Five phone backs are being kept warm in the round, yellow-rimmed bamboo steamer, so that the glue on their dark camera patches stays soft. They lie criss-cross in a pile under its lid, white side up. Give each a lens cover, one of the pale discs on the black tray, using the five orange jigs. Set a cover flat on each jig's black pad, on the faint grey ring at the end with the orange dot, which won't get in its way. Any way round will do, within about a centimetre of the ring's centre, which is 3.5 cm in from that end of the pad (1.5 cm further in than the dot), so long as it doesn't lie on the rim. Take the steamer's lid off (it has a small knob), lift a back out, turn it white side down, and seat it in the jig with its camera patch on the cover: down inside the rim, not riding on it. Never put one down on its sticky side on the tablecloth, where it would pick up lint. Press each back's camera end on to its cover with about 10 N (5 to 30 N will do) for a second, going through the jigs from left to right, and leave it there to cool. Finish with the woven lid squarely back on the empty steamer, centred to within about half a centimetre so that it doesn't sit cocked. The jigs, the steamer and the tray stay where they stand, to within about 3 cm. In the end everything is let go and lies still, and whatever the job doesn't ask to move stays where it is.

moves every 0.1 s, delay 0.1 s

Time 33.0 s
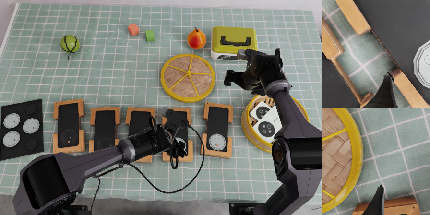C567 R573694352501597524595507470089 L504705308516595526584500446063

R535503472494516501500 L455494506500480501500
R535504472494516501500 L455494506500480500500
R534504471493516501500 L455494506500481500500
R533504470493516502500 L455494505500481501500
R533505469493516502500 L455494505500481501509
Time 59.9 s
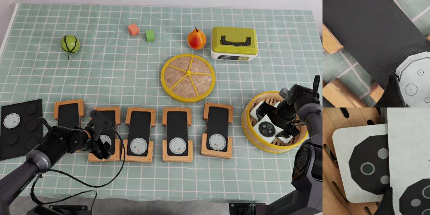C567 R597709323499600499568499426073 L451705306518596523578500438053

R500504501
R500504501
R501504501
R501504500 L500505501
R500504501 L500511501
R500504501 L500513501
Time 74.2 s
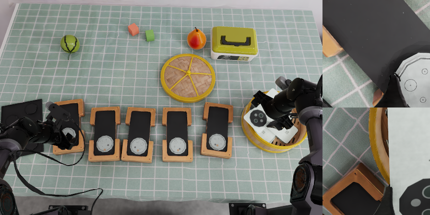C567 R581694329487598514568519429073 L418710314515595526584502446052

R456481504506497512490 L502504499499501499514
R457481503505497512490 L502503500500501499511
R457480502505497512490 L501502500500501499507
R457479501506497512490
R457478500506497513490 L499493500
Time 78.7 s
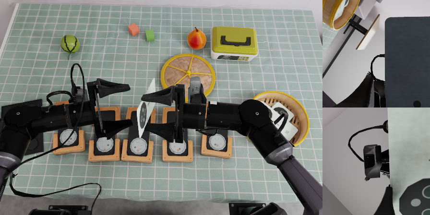C567 R491631303402514512505583444073 L482637310595517527499417556094

L503489494502502498500
L502490494502502499500
L502490494503502499500
L502490494503502499500
L502492495502502499500
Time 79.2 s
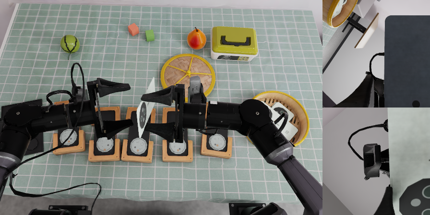C567 R491630303402514512505583444073 L483636310595516527498417556094

L501494496
L501497498
hold
hold
hold
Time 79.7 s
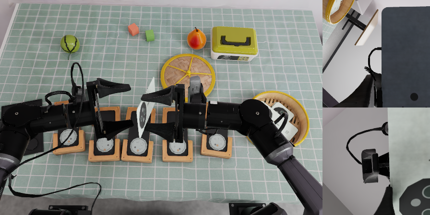C567 R491630303402514512505583444073 L483634309595515526499416555094

L505501502500500499500
L511502504500500498500
L516503506499500497500
L516505509
L513508511498498499500
L510509511
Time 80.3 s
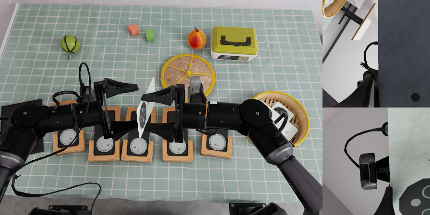C567 R491630303402514512505583444073 L489633308596511524496416555094

L509509510499498500500
L506508508
L505508508
L506509508
L507509509
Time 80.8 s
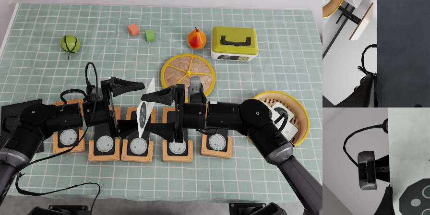C567 R491630303402514512505583444073 L492633309596510524495416555094

L508508509
L505507508
L502506507
L501506507
L500506507
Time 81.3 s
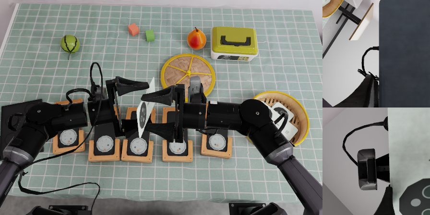C567 R491630303402514512505583444073 L494634310596510524495417555094

L500506507
L500506506
L500505505500499501468
L500504503500500500468
L500502501500500500481
R500502499 L499501501499500500490
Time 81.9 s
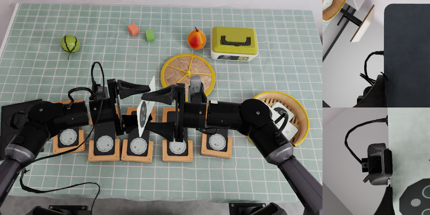C567 R491630304402514512505584445073 L494635311596511525496416555073

R499502499 L499501501499500500490
R499502499 L499501501499500500490
hold
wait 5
R500501500500500500518
R500501500500500500518
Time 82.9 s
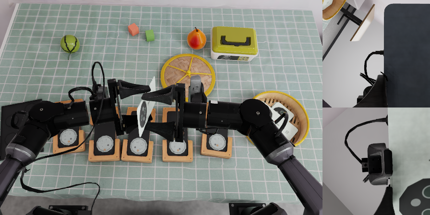C567 R491630304402514512505583445077 L494636311596511524496417556073

R500501500500500500512
hold
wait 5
R508499499 L493501500
R516498498 L485504501501499502490
R524503502503501497500 L478512502500499508490
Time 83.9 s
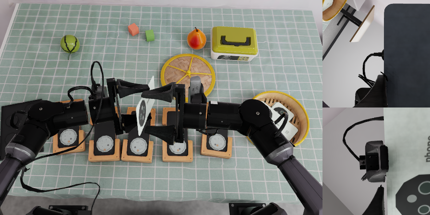C567 R493630303402514512505583444089 L492636313596512526495417556073

R530507506507501494500 L474520501499499515490
R527518513512502488500 L472525501499499520490
R522527518515502485500 L471527501499498523490
R520532521517501482500 L470528501499498524490
R520533523517501482500 L469529501500498524490
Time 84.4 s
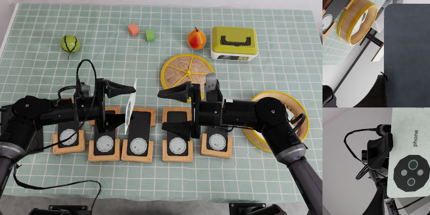C567 R502637308404525516515588456089 L480647315588537528516419557073

R522534525516500481500 L469529502500499524490
R523532525517500481500 L469529502500499524490
R525530525516499481500 L468529503501500525490
R526529524516498481500 L467531504501500525490
R528528524515498481500 L467532505502500524490
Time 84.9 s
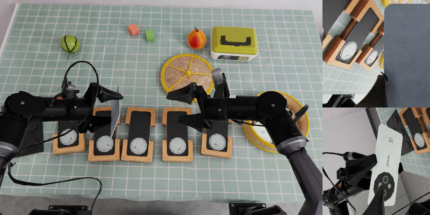C567 R511650316413544521538589474089 L467658316571564530542428555073

R529528523515497481500 L466533506501500524490
R530527522514496481500 L466533508502500524490
R531526522514496481500 L466532509503500524490
R533525521513495481500 L466532509504501524490
R534525521512495481500 L467533508504503523490
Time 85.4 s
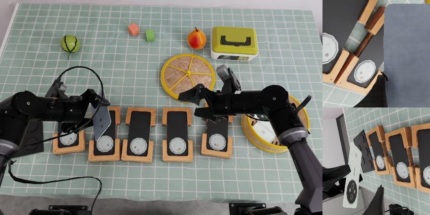C567 R522661323424560525560579492089 L453670319547582532565443551073

R536524520512494481500 L467535507503504523490
R537524518511494481500 L468535507504505523490
R538523517511493481500 L468534507504507523490
R539522517510493481500 L468534507505508522490
R540521516509492481500 L468534507505509522490
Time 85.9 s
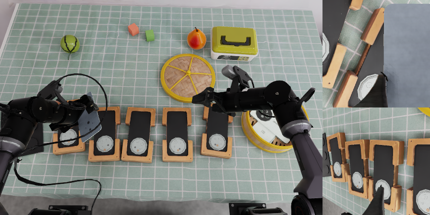C567 R535672328438574526577563508089 L440682322522591535582463544073

R541520516509492481500 L468533507505509522490
R542519514508491481500 L468533507505510521490
R542518513507491481500 L468532507506512520490
R543517512506491481500 L469532507505513520490
R544517511506490481500 L468531508505513519490
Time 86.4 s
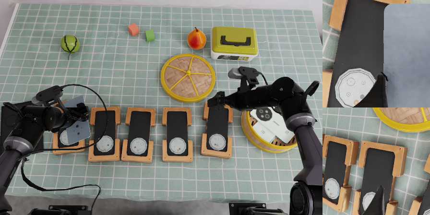C567 R550680332453584526588542523089 L427695324502592540594485530073

R545517509505489481500 L471529507505512517490
R545516508504489481500 L474527506505511514490
R546515507503489481500 L482525504503508509490
R546514507503489481500 L488524502502505505490
R547513506502488482500 L494520500501503502490
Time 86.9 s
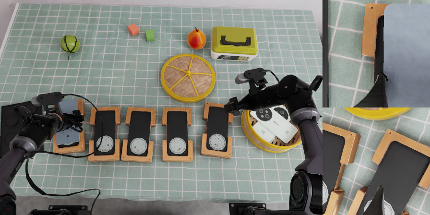C567 R566688333470593522590520539089 L417705327491589544598501518073

R547512505501488482500 L496517499
R548511503501488482500 L497514499
R548510502500487482500 L497512499
R548509501499487483500 L498509499
R544508501499488484500 L499506498
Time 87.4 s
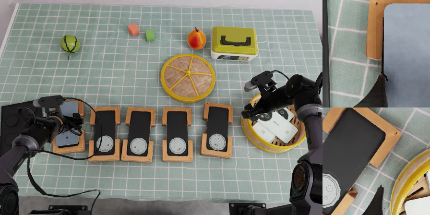C567 R583693332486598517584502555089 L416709327491589545599502516073

R535505501499491488500 L500504498
R530503501499492490500 L500504498
R527502502499494491500 L500504498
R525501502500494491500 L501504498
R522501501500495492500 L501503498
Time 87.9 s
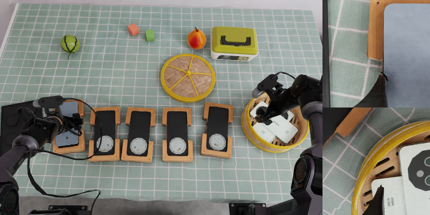C567 R593696331496599513576495564089 L416710327491589545599501516073

R519500502500496494500 L500502499
R517500502500497495500
R516499502500498495500
R516499502500498494500
R516499502500497494500
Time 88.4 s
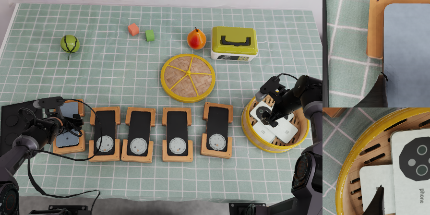C567 R597697330500599511573493568089 L416710327492589545599501516073

R515499503500498495500
R513498503501499496500
R510497504501500497500
R508497504502500497500
R508497504
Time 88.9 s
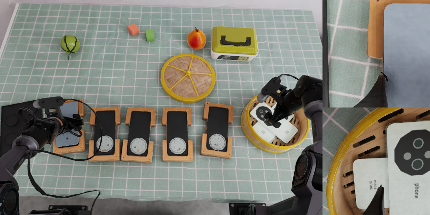C567 R599697330502599510571492570089 L416710327491589545599501516073

R507497503
R507497502
R506498502
R504498503
R502498503
R501498503
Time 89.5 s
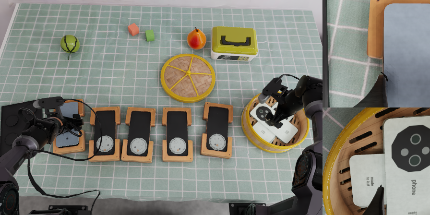C567 R600697330504599510570490570089 L416710327491589545599501516073

R501499502
hold
hold
hold
hold
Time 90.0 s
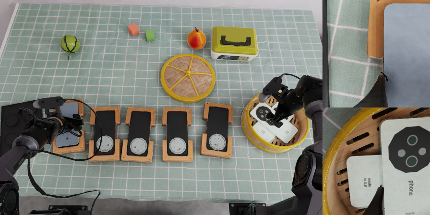C567 R600697331504599511570490570089 L416710327491589545599501516073

R498506503497500501500 L500500500500500500514
R496513506494500502500 L500500500500500500513
R494524507491500503500 L500500500500500500509
R492531504489500504500
R492530500490500503500 L501494498499500500500
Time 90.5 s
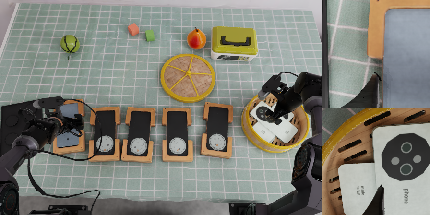C567 R601702334503600506571494570089 L416710327491589545599501516085

R493525497492500503500 L501489497
R494518497495500502500 L503490486492500499460
R496514498497499501500 L504490479487500497460
R495513498 L505492475484500496460
R495513497 L506494476485500496468
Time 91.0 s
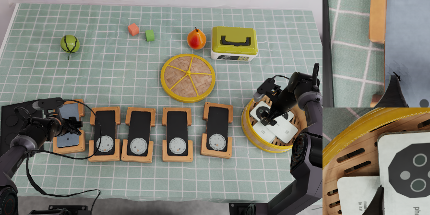C567 R600708334501600501571499570089 L416709320493594533599502516039

R495512496 L504494484491500498481
R496509495497500501500 L503497489494500498494
R496507495497500501500 L502499493496500499500
R495508495497500501500 L502502496
R496508495497500501500 L501504499
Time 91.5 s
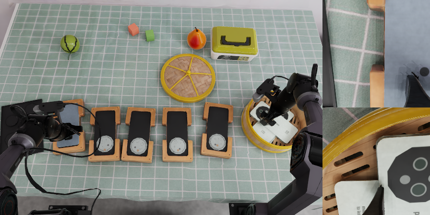C567 R600709334501600501571498570089 L417710315495597523599502516021

R496507495497500501500 L501505500
R496507496 L501507499
R496507496 L501509498
R496506496 L501509498
R496506496 L501509498
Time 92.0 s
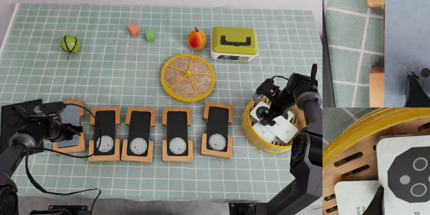C567 R600709334502600501571498570089 L417711315495597523599501515021

R496506496498499501473 L501509498
R497506496498499501473 L501509498
R499505499499500501484 L501509498
R501503502 L501508498
R501503501 L501509498
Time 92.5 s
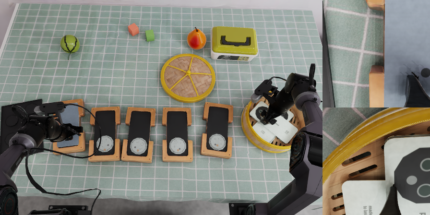C567 R599710333501600499571500571065 L417711315495597523599501515021

R501503501 L501509498
R501503501 L501508498
R501503501 L501509498
R501503501 L501509498
R501503501 L501508498
R501503501 L501509498
R501503501 L501509498
R501503501 L502509498
R501503501 L502508498
R501503501 L501509498
R501503501 L501509497
R501503501 L501509498
R501503501 L501509498
R501503501 L501509498
R501503501 L501508498
R501503501 L501509498
R501499501 L501509498
R501494501 L501509497
R499490500501499500526 L501508498
R498487500503499500526 L501509498
R499488499503499500516 L501509497
R500488499 L501509498
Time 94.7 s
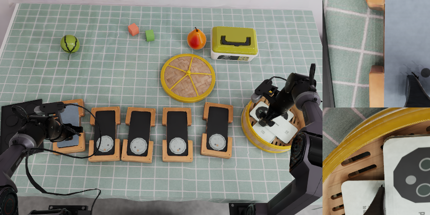C567 R599709333501600499571500571089 L417711315495597523599501515021

R500490501 L501509498
R501491501 L501508498
R501491501 L501508498
R501491501 L501509498
R500493501 L501509498
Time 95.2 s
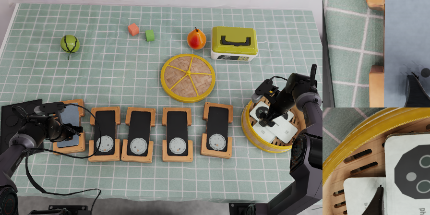C567 R599707333501600501570499571090 L417711315495597523599501515021

R500496501 L501508498
R500498500 L501508497
L501509498
L501509498
L501508498
L501509498
R499503501 L501509497
R499506500 L501509497
R499507500 L501509498
R499509500 L501508498
